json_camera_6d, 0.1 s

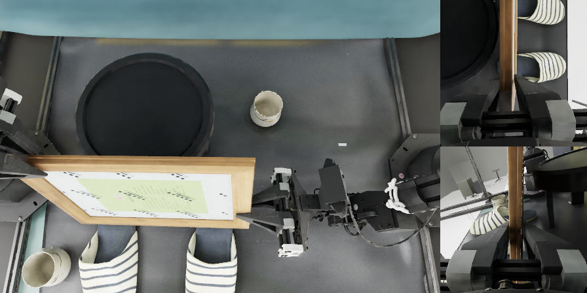R 40 112 530, -100 -1 -4, -1 -85 53, 13. L -253 29 423, 51 42 75, -1 88 -48, 13. Camera 681, -1 -29 -96
{"right": {"position": [0.040, 0.112, 0.530], "rotation": [0.038, -0.533, -0.845, -0.008, -0.846, 0.533], "gripper": 0.013}, "left": {"position": [-0.253, 0.029, 0.423], "rotation": [0.861, -0.240, -0.449, -0.007, 0.876, -0.482], "gripper": 0.013}}

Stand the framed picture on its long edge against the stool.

{"right": {"position": [0.040, 0.107, 0.557], "rotation": [0.007, -0.509, -0.861, 0.010, -0.861, 0.509], "gripper": 0.000}, "left": {"position": [-0.245, 0.033, 0.435], "rotation": [0.860, -0.250, -0.445, -0.006, 0.867, -0.499], "gripper": 0.000}}
